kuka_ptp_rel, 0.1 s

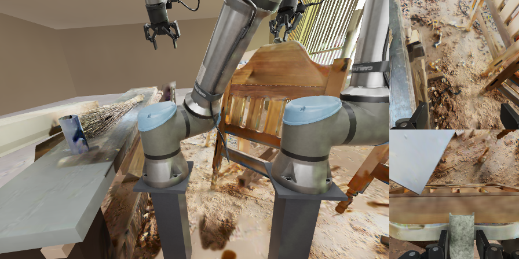R joints -86 -93 -71 -117 103 47, 451 -253 213, -20 18 -96, -70 -72 1, 38. L joints -46 -53 -110 -84 73 41, 373 266 212, 49 2 -87, -1 -100 -3, 88. Camera -460 18 115, 93 16 -34, 14 -99 -7

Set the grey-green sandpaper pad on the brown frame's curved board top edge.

R: PTP_REL {A1 -0.07, A2 -0.20, A3 0.58, A4 -0.39, A5 -0.02, A6 -0.07}
R: GRIP(79.1)
